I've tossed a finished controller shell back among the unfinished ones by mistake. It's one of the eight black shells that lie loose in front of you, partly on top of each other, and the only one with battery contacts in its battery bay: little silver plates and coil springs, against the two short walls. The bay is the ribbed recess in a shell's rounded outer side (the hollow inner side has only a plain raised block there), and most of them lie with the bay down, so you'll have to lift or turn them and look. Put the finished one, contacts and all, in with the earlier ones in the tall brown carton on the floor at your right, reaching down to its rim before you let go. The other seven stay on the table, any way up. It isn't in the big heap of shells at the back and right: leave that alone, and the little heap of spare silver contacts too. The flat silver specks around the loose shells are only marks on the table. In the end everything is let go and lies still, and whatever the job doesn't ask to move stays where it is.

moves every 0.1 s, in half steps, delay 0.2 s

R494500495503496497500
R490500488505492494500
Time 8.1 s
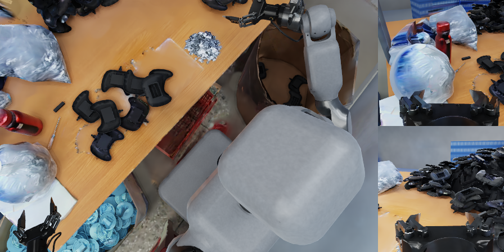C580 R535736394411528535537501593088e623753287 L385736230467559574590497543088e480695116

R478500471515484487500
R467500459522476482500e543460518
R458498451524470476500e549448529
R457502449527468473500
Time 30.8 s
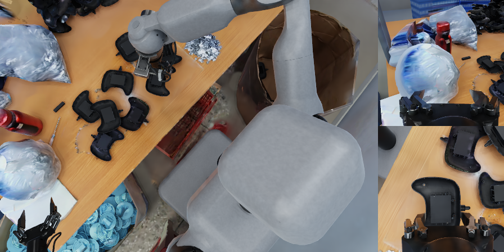C580 R473761339500600496404501527066e554643350 L385736230467559574590497543088e480695116

R514446488482542511490
R514448488479542514490
R512448487478540515490
R514448485475538515490e586506498
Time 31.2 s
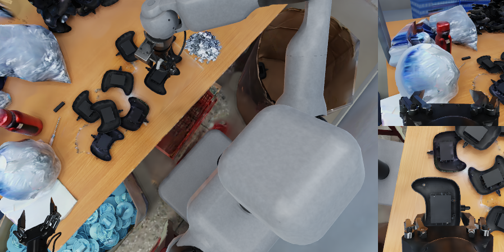C580 R477750338491599486417500556066e568642352 L385736230467559574590497543088e480695116

R512448484471536517490e585504491
R514452488470534518490
R514454488468532520490
R513452482465528520490e590534488
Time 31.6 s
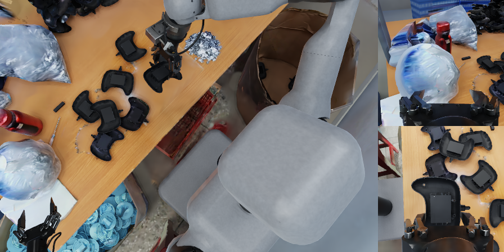C580 R479740335474592471436505576066e586645351 L385736230467559574590497543088e480695116

R512450481464526521490e584534482
R509450484466522523490
R511450483463520526490
R509450481461516527490
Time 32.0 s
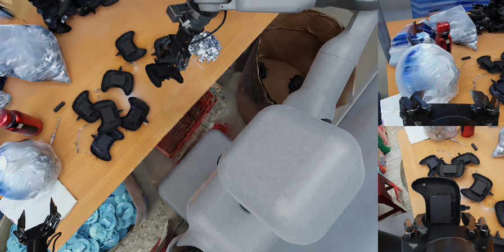C580 R482730332454577457451518585066e605654349 L385736230467559574590497543088e480695116

R509450481460514526490e560562479
R508450480460508526490e547552481
R508448480460506529490
R509450484457504529490
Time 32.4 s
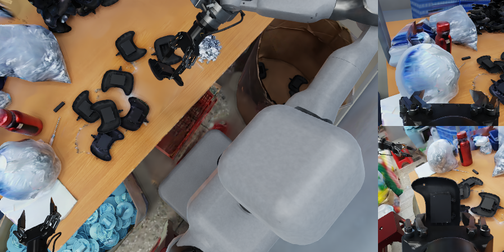C580 R484720329435553445456534583066e619668346 L385736230467559574590497543088e480695116

R509452484459502527490
R509454487460498529490
R509454487460496529490
R509458487461492527490
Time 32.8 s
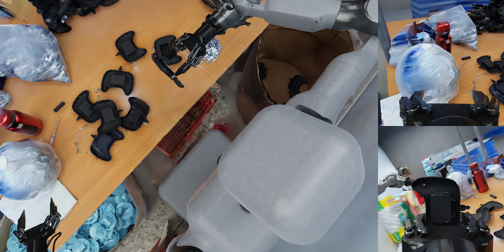C580 R485709324426519435449547572066e624676344 L385736230467559574590497543088e480695116

R509456484463488528490
R508460486464486527490
R509460487464484527490
R509460487467482527490
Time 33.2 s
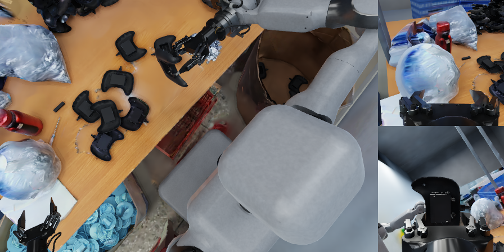C580 R487699321431483430433552554066e618673348 L385736230467559574590497543088e480695116

R508460486468480525490
R505466488474482522490
R504474490480484519490e499604510
R506480500485492513490
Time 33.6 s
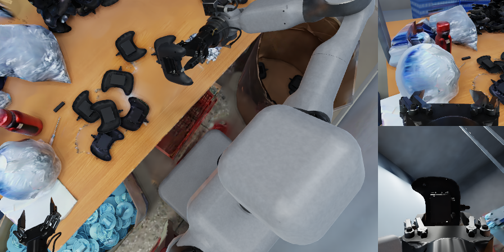C580 R489690318446454429418548532066e604672355 L385736230467559574590497543088e480695116

R504484501491496510490
R504490501496498504490
R503496503
hold
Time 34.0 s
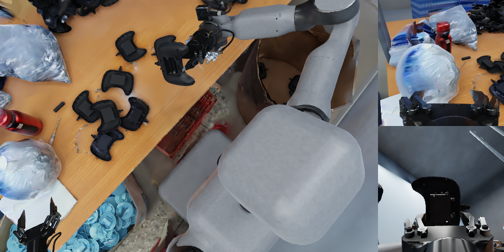C580 R490686317454444431413544523066e604686356 L385736230467559574590497543088e480695116

hold
hold
R511508502503502500490
R522518509504504496490
R549540523508512488490
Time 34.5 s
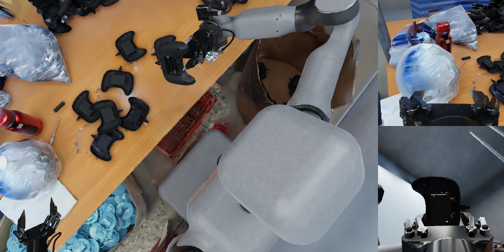C580 R490686317454444431413544523066e606687355 L385736230467559574590497543088e480695116

R571558530512516484490
R585570540515522478490
R592574539516522477490
R595576544516524477490
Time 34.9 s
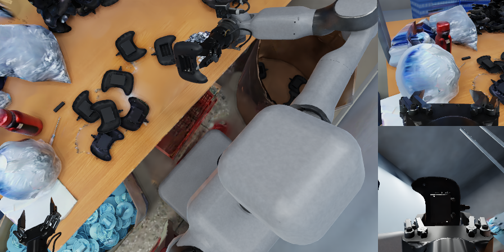C580 R501696322443454432420549534066e619685347 L385736230467559574590497543088e480695116

R594576543515522475490
R594578546513522474490
R595576547513522474490
R597576548512524475490e568538394
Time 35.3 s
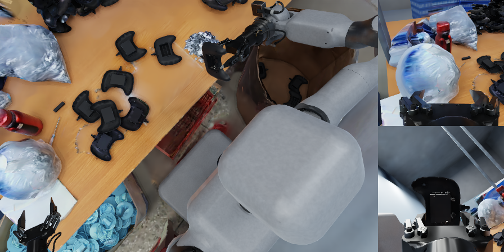C580 R521713330426474438437558552066e637683331 L385736230467559574590497543088e480695116

R595574550512524475490e549514412
R594574548510522474490
R598578547509520473490
R601582547507522471490
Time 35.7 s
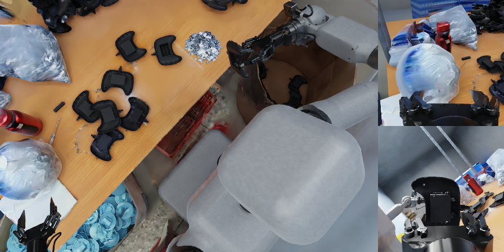C580 R540729339413495451459563566066e649685312 L385736230467559574590497543088e480695116

R601582547506522470490
R600580548506522470490
R600580548506522467490e518518451
R601582547503524467490e518524451
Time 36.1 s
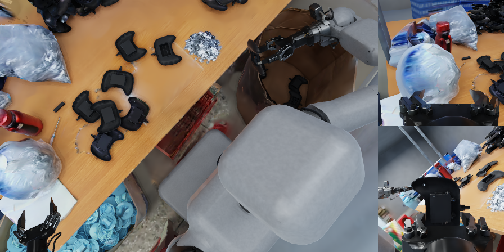C580 R560745348408516464483565574066e652679306 L385736230467559574590497543088e480695116

R597576551504526472490
R598580547502524469490
R601580547500524467490
R602582545499524469490e502512491
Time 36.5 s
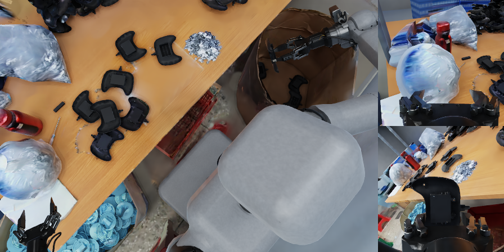C580 R581762358410538480510564576066e655680299 L385736230467559574590497543088e480695116

R604582544497522468490e503518494
R594592540498516463490
R582604535500508459490
R562610522500498459490
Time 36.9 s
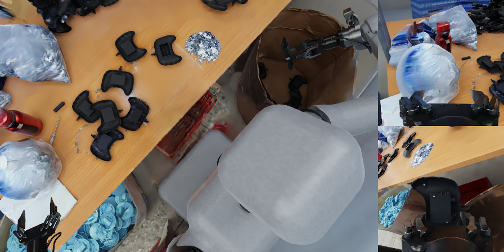C580 R602779366420559493537559572066e655681298 L385736230467559574590497543088e480695116

R551612512500492459490e485516543
R543616507498488458490e481520550
R537620510500486456490
R529602507500486462490
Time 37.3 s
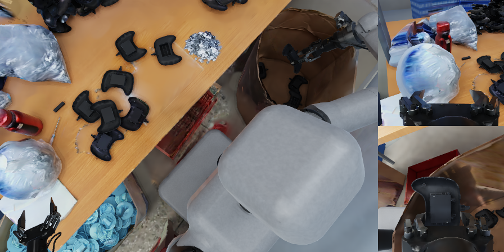C580 R615802370442581492552545573066e652683307 L385736230467559574590497543088e480695116

R523582502499490469490
R520558502498494479490
R511540502499494486490
R510526504501496490490e492510514
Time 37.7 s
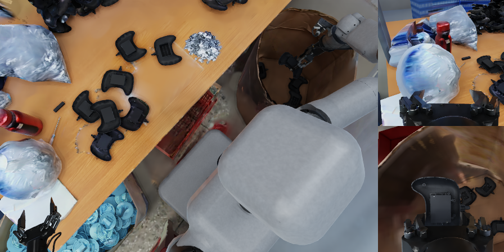C580 R621822371465593488556532577066e647685318 L385736230467559574590497543088e480695116

R504516501
R500506503
R502502504
R499500504
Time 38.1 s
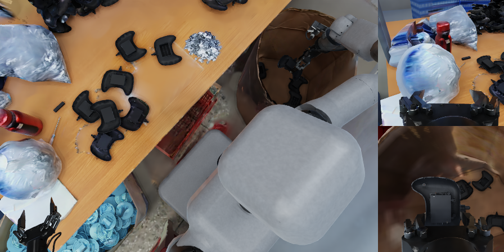C580 R623826371470595487556529578066e644686322 L385736230467559574590497543088e480695116

R499500504
R496500504
R496500504
R497498503
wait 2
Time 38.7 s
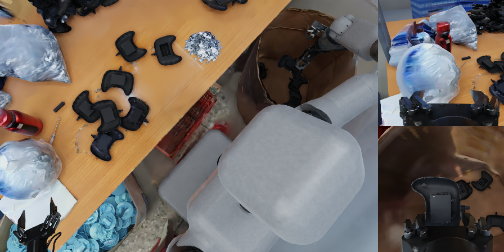C580 R623827372470595487556528578066e644687322 L385736230467559574590497543088e480695116

hold
hold
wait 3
R501500499500500500522
R501500499500500500522
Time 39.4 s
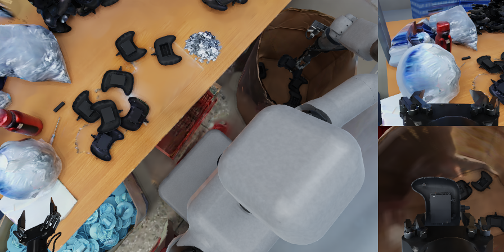C580 R623826372470595487556528578066e644686322 L385736230467559574590497543088e480695116

R500490500500500500520
R500482500500500500507
R497460500
R499444499
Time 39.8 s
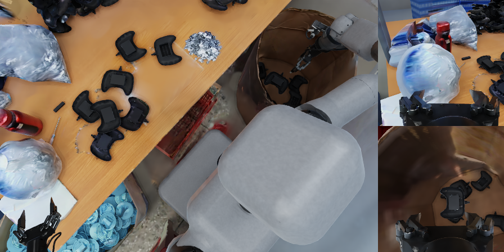C580 R623825372471595487556528578087e645686320 L385736230467559574590497543088e480695116

R496420502
R496406502
R494400503
R494402503e522488444
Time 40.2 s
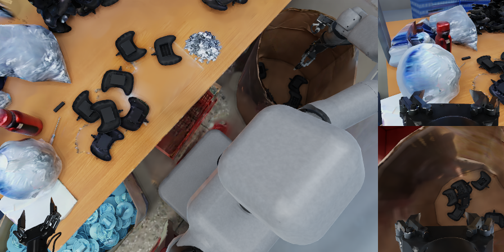C580 R623812371471595487556528578087e649682312 L385736230467559574590497543088e480695116

R496428502e517500455
R492452506
R493478502
R499494499
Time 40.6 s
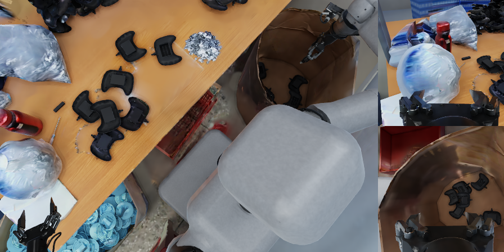C580 R623796372471595487556528578087e653679303 L385736230467559574590497543088e480695116

R500500497
hold
hold
hold
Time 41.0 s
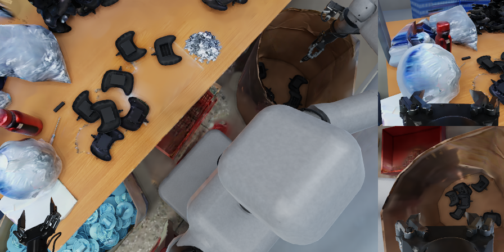C580 R623794372470595487556528578087e654679302 L385736230467559574590497543088e480695116

hold
hold
hold
hold
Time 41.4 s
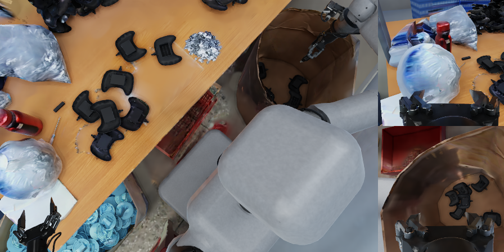C580 R623794372470595487556528578087e654679302 L385736230467559574590497543088e480695116

hold
hold
hold
hold
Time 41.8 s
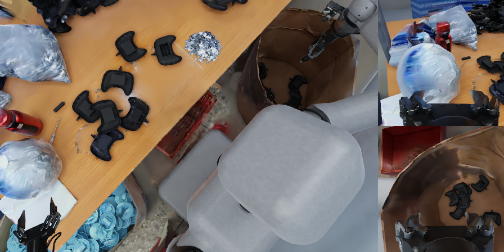C580 R623794372470595487556528578087e654679302 L385736230467559574590497543088e480695116

hold
hold
hold
hold
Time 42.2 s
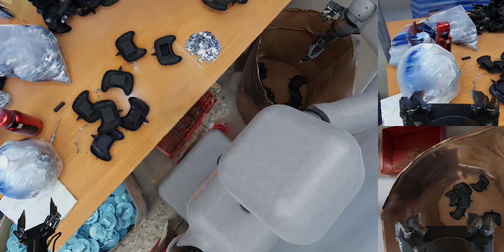C580 R623794372470595487556528578087e654679302 L385736230467559574590497543088e480695116

done
